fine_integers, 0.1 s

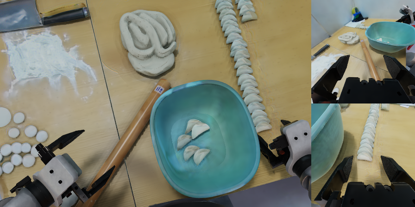R 162 -267 36, 78 11 -61, 16 -99 2, 64. L 198 96 141, 45 -78 -44, -89 -45 -11, 82. Camera 114 5 723, 24 -6 -97, -26 -97 0
16205,-26670,3597,-27668,-2306,-13594,6369,19844,9605,14052,19378,-12873,12976,8220

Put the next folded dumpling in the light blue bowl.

15959,-26160,3283,-27605,-2130,-13358,6452,19853,9596,14066,19358,-12858,12987,8220
